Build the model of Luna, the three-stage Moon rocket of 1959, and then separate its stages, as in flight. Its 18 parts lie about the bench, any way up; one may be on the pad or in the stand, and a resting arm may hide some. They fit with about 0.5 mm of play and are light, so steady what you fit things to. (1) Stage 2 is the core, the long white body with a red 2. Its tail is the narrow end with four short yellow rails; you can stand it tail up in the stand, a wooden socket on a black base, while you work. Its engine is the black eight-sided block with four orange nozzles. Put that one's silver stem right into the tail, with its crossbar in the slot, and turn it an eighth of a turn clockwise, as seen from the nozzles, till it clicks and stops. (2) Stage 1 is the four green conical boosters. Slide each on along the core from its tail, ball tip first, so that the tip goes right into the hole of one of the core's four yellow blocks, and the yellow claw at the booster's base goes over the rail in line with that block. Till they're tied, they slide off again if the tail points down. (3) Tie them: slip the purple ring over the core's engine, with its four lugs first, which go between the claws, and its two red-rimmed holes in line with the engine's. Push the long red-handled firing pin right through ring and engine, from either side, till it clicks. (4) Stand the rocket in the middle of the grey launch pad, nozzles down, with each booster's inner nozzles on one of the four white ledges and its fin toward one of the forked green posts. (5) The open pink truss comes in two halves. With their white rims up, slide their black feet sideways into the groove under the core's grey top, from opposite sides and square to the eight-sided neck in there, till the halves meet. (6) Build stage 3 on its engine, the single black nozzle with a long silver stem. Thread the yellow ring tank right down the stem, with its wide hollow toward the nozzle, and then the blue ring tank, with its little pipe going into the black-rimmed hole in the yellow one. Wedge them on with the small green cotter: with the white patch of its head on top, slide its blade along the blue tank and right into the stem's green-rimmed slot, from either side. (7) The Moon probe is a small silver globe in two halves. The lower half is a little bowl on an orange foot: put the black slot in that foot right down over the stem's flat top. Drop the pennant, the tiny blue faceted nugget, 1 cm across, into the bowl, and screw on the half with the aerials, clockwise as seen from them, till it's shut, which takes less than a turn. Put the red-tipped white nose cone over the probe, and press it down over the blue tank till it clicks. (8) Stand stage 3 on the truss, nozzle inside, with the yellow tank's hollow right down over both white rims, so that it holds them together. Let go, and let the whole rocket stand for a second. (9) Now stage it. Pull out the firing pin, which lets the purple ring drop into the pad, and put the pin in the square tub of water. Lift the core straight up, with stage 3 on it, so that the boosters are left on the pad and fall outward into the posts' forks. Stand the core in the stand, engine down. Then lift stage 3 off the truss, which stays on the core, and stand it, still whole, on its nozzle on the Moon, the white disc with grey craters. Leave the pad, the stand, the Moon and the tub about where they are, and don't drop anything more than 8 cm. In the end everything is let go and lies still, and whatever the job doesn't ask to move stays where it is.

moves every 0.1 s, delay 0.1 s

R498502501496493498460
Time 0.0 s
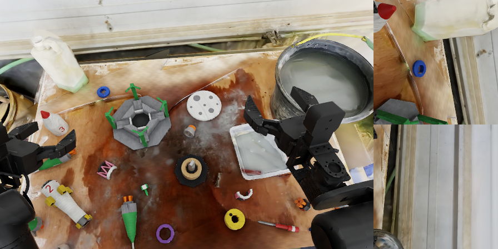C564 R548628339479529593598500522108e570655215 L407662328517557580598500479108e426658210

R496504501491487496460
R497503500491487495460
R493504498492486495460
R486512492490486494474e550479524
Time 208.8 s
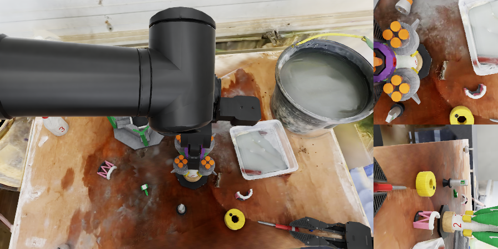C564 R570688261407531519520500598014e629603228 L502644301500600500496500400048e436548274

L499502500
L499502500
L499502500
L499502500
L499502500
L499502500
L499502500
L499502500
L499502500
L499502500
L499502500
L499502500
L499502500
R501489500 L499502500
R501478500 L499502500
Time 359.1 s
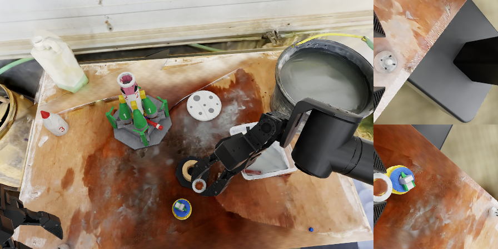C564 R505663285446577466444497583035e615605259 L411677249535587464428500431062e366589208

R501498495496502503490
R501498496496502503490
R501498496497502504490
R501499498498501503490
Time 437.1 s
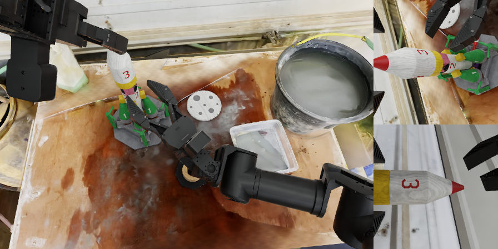C564 R466628339432474569571500570061e586633263 L457594340515584552403501526072e397557263

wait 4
R507504487497500499480 L500509496506502497500
R514507474494500497480 L500517493511503494500
R512507477495499498485 L500517491507503494500
R508511481492497495494 L502523490508503494500
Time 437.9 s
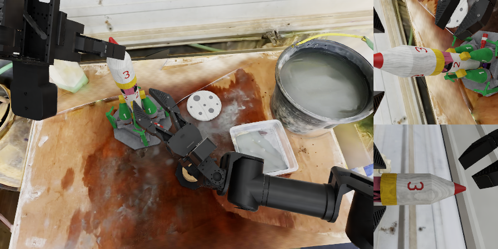C564 R470630333432479570572501570045e591631261 L456598340519578559404502528072e390562259

R507520481487497492500 L500530492513502493500
R505510486492498495500 L500524490508502496500
R504510492494497495500 L501524490507501497500
R505520494491496492500 L499528495512499496500
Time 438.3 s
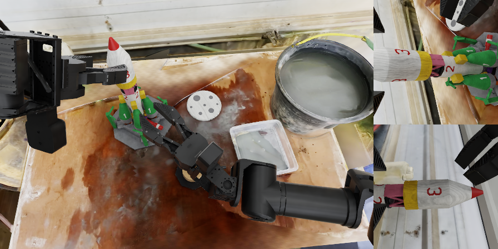C564 R473637327428495569569504572042e599627259 L456606337525567570405504530072e380573250

R505517495493497493500 L499532491508500497500
R504517496493496493500 L501532491508500499500
R505525497491494491500 L498534497512497499500
R506518500494496493500 L500532493508498499500
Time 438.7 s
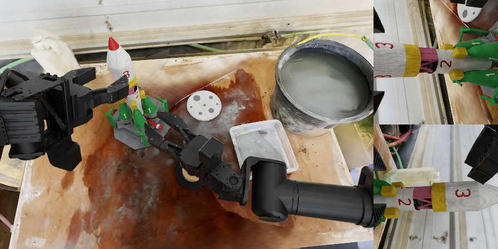C564 R475647325425512565566505575042e603623259 L455616337524553581404501528072e374581242

R505520503494496492500 L502519492
R504529503491493489500 L501504497
R505518505495496492500
R505518510497497493500e499497503
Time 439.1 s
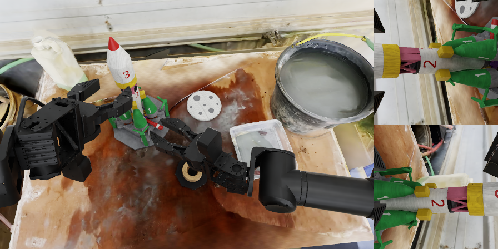C564 R477657325423528557560504580042e606618261 L455623336524550584404500527072e372585239

R503525510495495491500e497498505
R504522511495496492500
R501514511497496494500
R500512511498497495500
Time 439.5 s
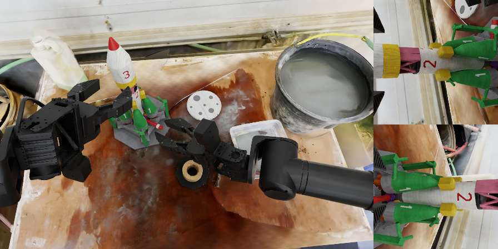C564 R479667329424541550556502583042e605617263 L455623335524550584404500527072e372585239

R500509510498498496500
R499508507498498497500
R499506506499498498500
R499505505499498498500
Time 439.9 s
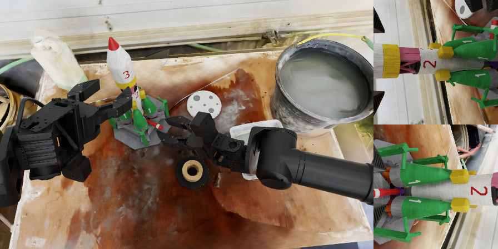C564 R480671332425547547553501585042e603616265 L455623335524550584404500527072e372585239

R499504505
R498503505500499498500
R498504503499499498500
R498503503499498498500
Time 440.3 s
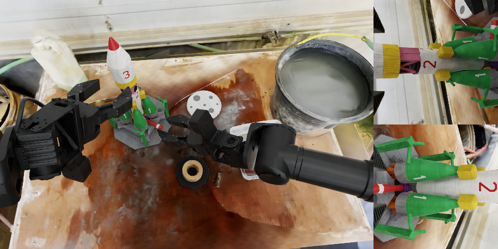C564 R480674334426550545552500585042e602616266 L455623335524550584404500527072e372585239

R498501502
R498499502
R497499500
R498499500
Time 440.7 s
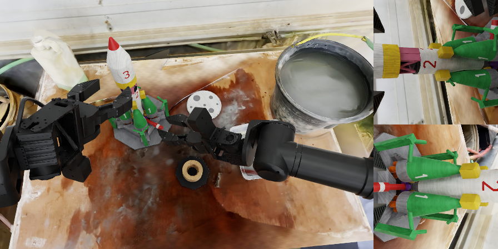C564 R480675335426551544551500586042e601616267 L455623335524550584404500527072e372586239

R498499499
R498499500
R498499500
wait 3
R495508503501500501500 L503512507
R490518507502499502500 L505523514500499500500
R489523505 L507530515
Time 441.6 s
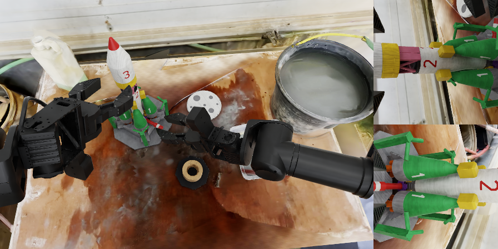C564 R478676336425549544550499586042e599617268 L456625338524549584404500527072e373586240

R491521505 L506528515
R494511503 L505525514
R498506501 L504522512
R499503500 L504517509
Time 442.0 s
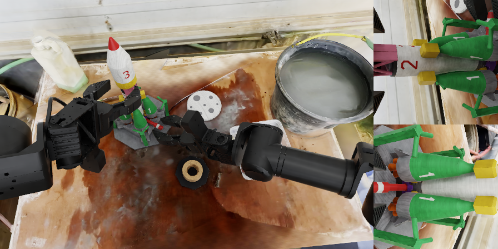C564 R475682338425549544550500587042e595620269 L458635344523549584404500527072e376590245

R499503499 L503514507
R500502499 L503512507
L502510506
L502508504
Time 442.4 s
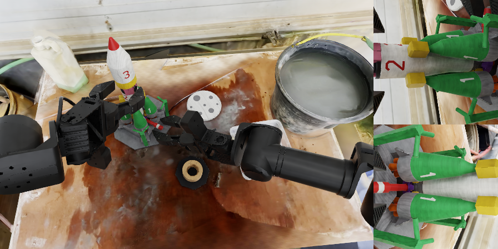C564 R474682338424549544550500587042e594621269 L459640347523549584404500526072e377592248

L502507504
L502507504
L502507503
R500500500500500500460 L502506503
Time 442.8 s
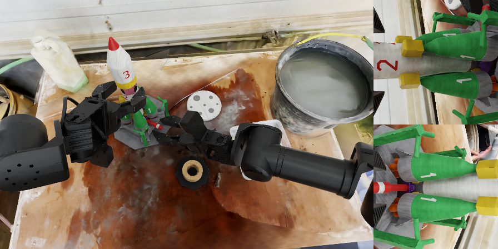C564 R474683338424549544550499587042e594621269 L459642349523549584404500526072e378593249

R500500500500500500460 L502505502
R500500500500500500470 L501502501
R500500500500500500488
R500500500500500500488 L501501500500500500460
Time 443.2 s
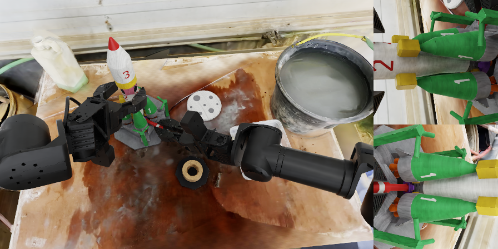C564 R474683338424549544550499587014e594621269 L459643349523549584404500526072e379594249

R500500500500500500488 L501501500500500500460
L501501500500500500460
L500501500500500500460
L500501501500500500460
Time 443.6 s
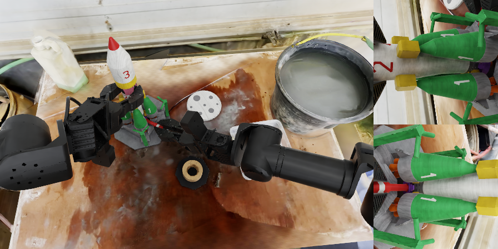C564 R474683338424549544550499587014e594621269 L459643349523549584404501526046e379594249

L500501501500500500460
L500501500500500500460
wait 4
R503500498
R505500497
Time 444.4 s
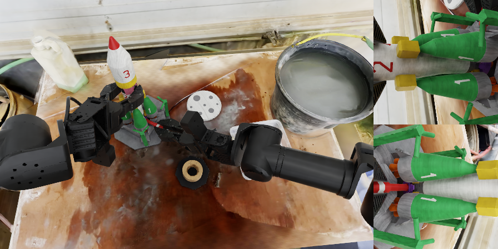C564 R475683338424549544550499587014e595621269 L460643349523549584404501526046e379594250

R507500496
R507500495
R504500497
hold
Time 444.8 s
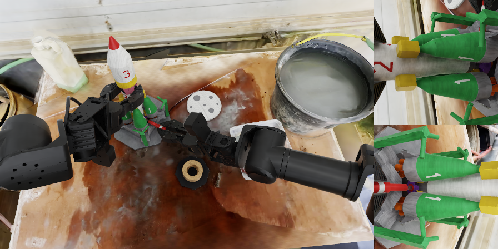C564 R477683336425549544550499587014e597620267 L460643349523549584404501526046e379594249

hold
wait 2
R505500496
R510500494
R512501492
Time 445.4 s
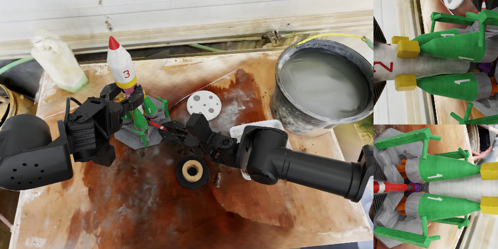C564 R478683336424549544550499587014e598620267 L460643349523549584404501526046e379594249

R512500492
R507500495
R507500496
R507500495
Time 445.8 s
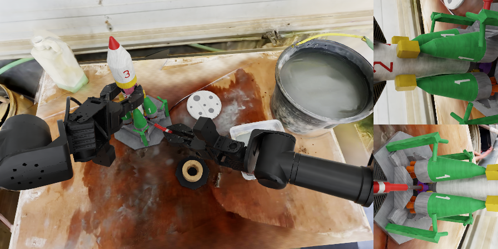C564 R482683333425549544550499587014e602619265 L460643349523549584404501526046e379594249

R508501496
R504500497
R503499498
R504498497
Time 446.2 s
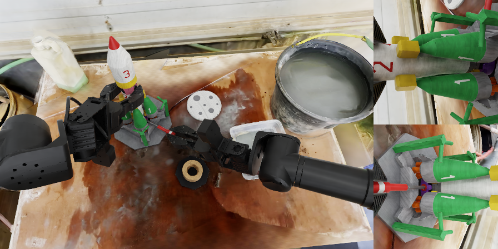C564 R485683332425549544550499587014e604618263 L460643349523549584404501526046e379594249

R506499496
R506500496
R503500498
hold
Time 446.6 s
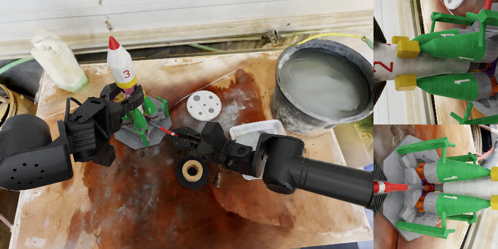C564 R487683330425549544550499587014e605617262 L460643349523549584404501526046e379594249

hold
hold
R509494494
R519490488
R524488487
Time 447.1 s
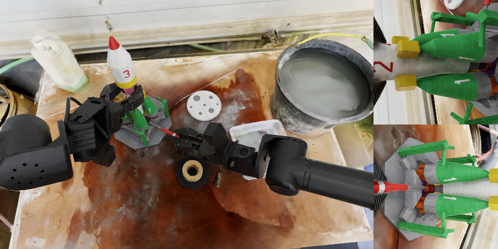C564 R489681329424549544550499587014e608616260 L460643349523549584404501526046e379594249

R522486486
R520483488
R519482489501500500490
R522480495508496499490
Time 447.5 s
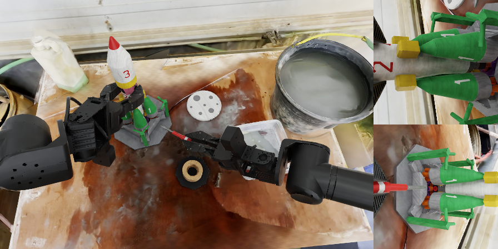C564 R498676323425549544550499587014e616609254 L460643349523549584404501526046e379594249

R525480499514493498490
R533488499510495497490
R536494496504496496490
R538495496503497495490
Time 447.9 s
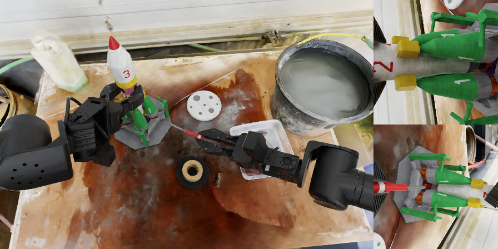C564 R509669322422545543542486590014e623602248 L460643349523549584404501526046e379594249

R538494497501498495490
R537496496499499494490
R537495498498500494490
R536496497497500494490
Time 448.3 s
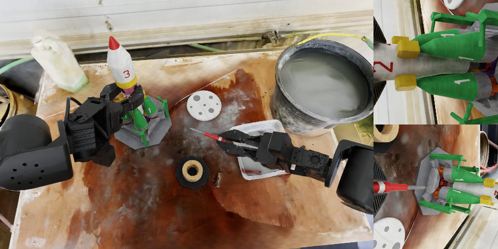C564 R524668320424551541537483591014e628593240 L460643349523549584404501526046e379594249

R537497497495500494490
R537497496494500494490
R538497497494500494490
R537498497494500494490
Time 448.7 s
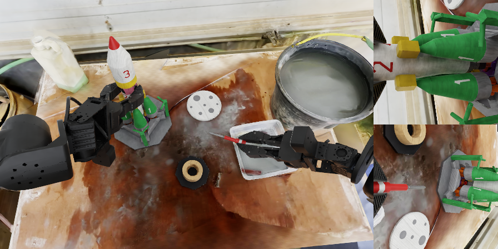C564 R539668318428560535535487593014e631586233 L460643349523549584404501526046e379594249

R535499499494501494490
R531499499494501494490
R526499499495501495490
R522499500496501496490
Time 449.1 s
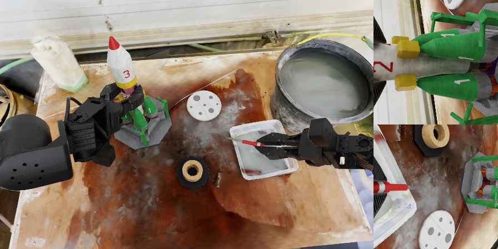C564 R552668316434570528534493594014e632581229 L460643349523549584404501526046e379594249

R514499501498501498490
R511499502498501499490
R511499500497500498490
R512499501498501498490
